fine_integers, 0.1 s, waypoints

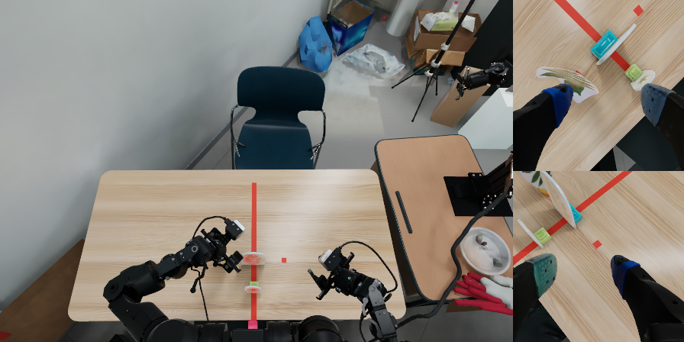R 217 -203 255, 51 56 -65, 73 -69 -1, 45. L 269 49 250, 26 -36 -90, -74 -67 6, 59. Camera 1 -19 1253, 48 -1 -88, -2 -100 0
21651,-20346,25460,-23725,-10162,-10815,4494,26896,4917,24993,26138,-11379,5721,5879

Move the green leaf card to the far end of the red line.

21635,-20340,25442,-23697,-10129,-10803,4590,26559,5747,25063,27064,-9472,6197,5950
